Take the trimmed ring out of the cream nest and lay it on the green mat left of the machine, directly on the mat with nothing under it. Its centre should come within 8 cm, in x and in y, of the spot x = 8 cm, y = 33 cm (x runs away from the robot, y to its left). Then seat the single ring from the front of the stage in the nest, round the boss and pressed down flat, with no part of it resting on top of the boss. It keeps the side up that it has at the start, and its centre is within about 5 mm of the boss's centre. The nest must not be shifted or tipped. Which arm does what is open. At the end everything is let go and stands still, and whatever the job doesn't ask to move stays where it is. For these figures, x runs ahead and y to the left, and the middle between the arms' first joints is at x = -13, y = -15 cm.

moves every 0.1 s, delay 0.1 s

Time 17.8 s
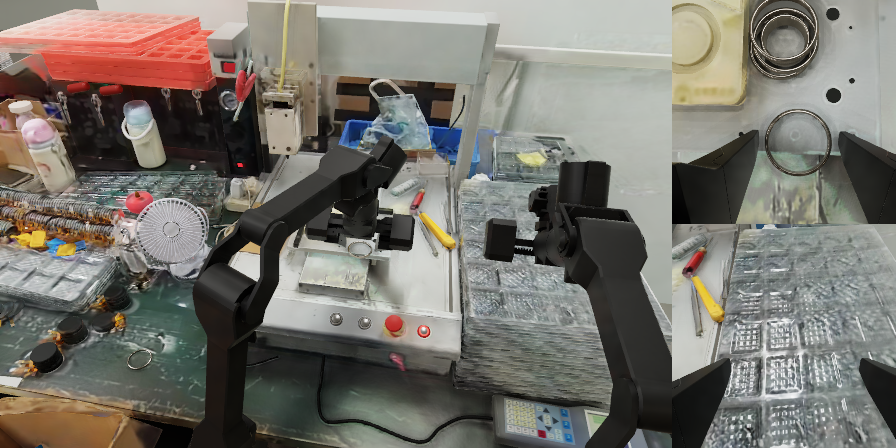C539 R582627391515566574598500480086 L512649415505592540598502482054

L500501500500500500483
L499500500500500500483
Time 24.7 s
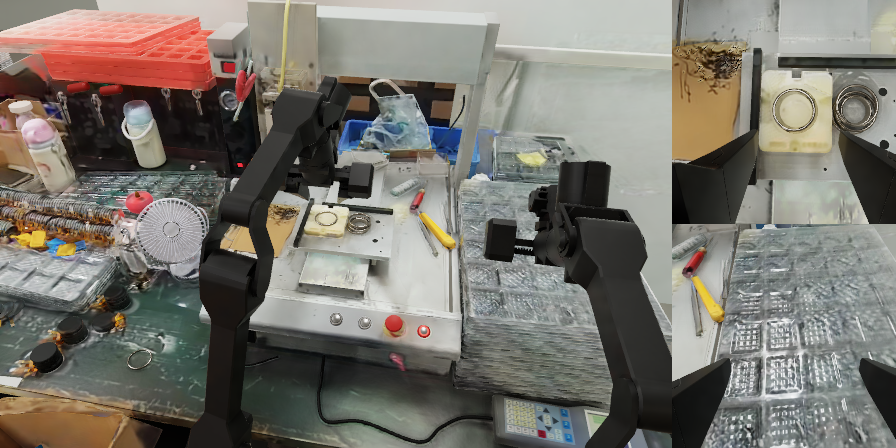C539 R582627391515566574598500480086 L495631429507591541599501483055

hold
hold
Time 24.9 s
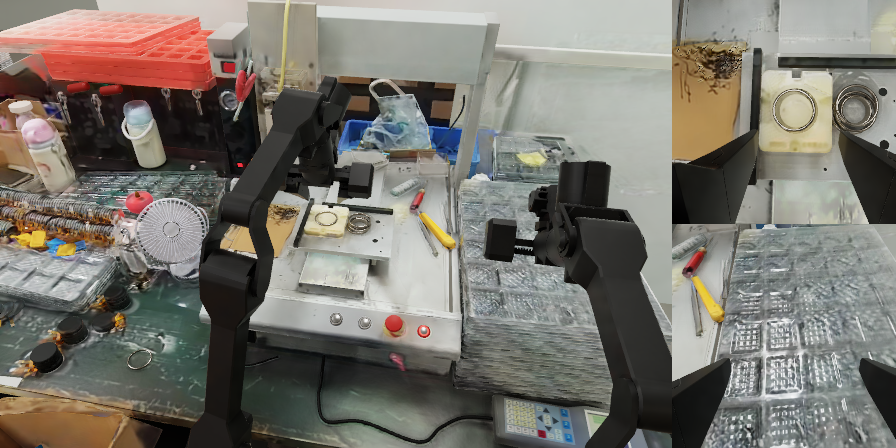C539 R582627391515566574598500480086 L495631429507591542599501483055

hold
hold
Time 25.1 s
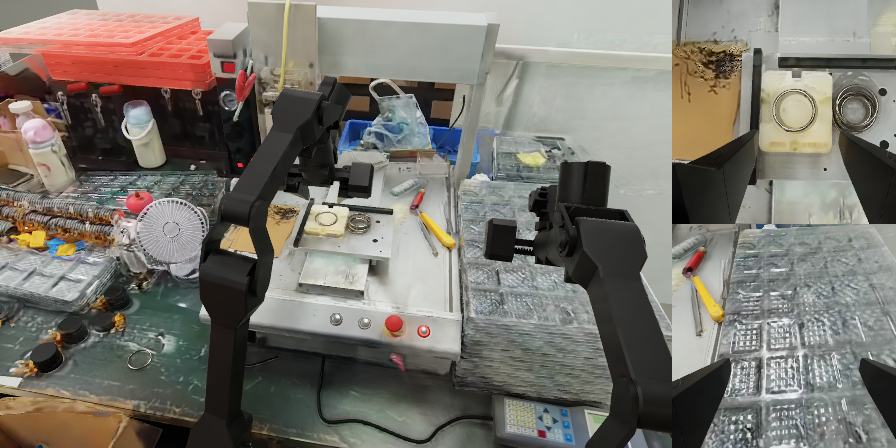C539 R582627391515566574598500480086 L495630429507591542599500483055

hold
hold
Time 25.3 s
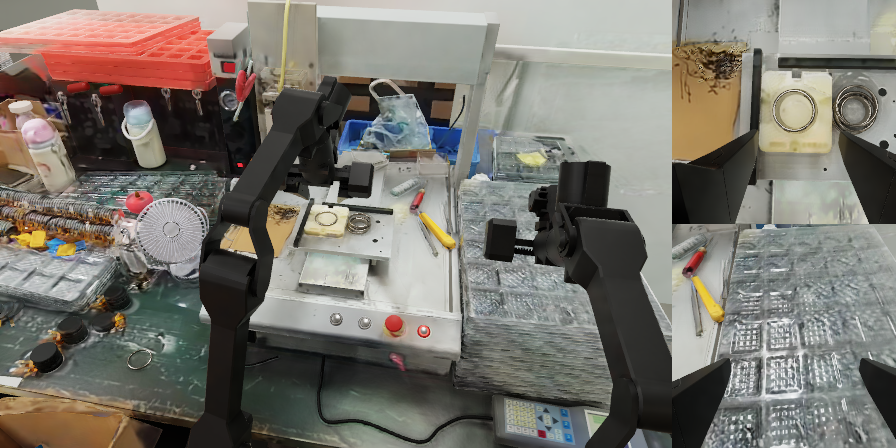C539 R582627391515566574598500480086 L495630429507591542599500483055

hold
hold
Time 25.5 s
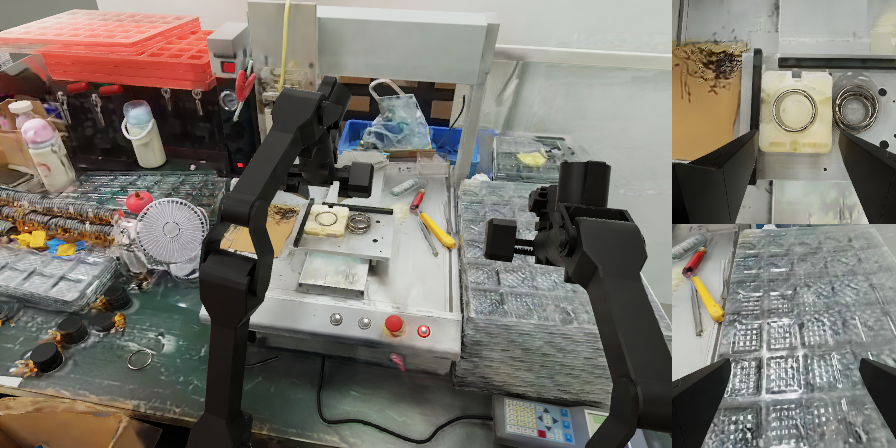C539 R582627391515566574598500480086 L495630429507591542599500483055

hold
hold
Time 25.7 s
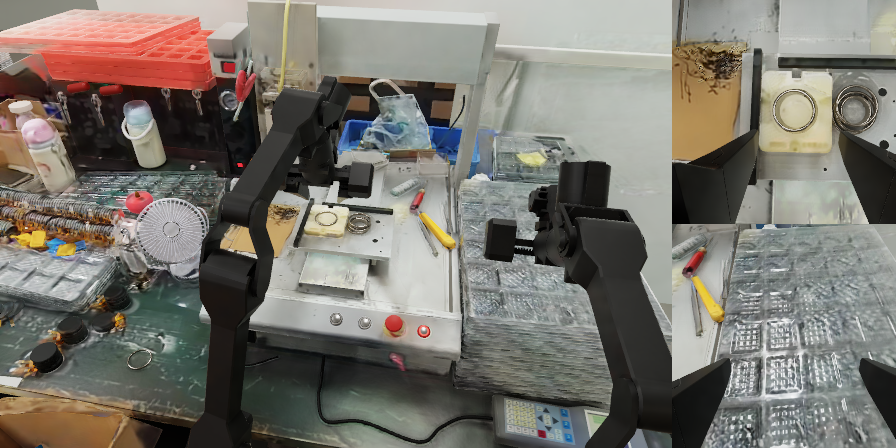C539 R582627391515566574598500480086 L495630429507591542599500483055

hold
hold
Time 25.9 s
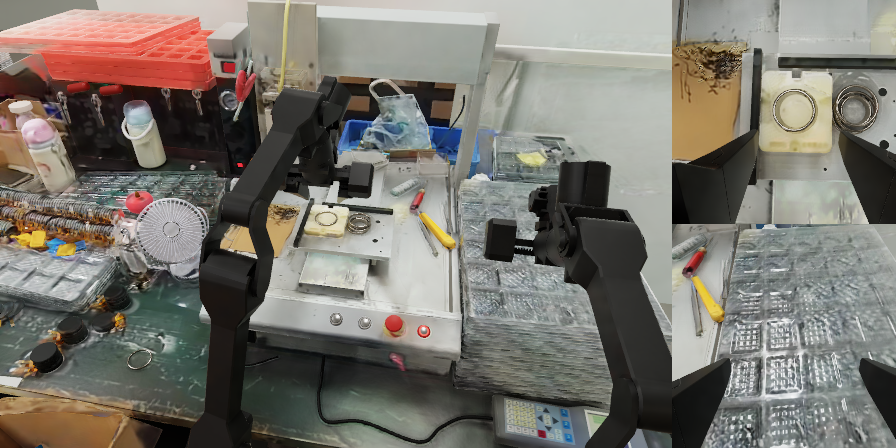C539 R582627391515566574598500480086 L495630429507591542599500483055

done
